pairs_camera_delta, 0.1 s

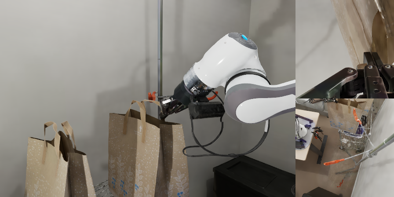R 55 59 655, -49 57 66, -80 -1 -59, 3. Camera 580, 0 -99 -16

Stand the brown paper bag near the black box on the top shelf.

position x=-47 y=-1 z=+18 rotation rx=+0.0 ry=-4.0 rz=-1.7 grip=-3
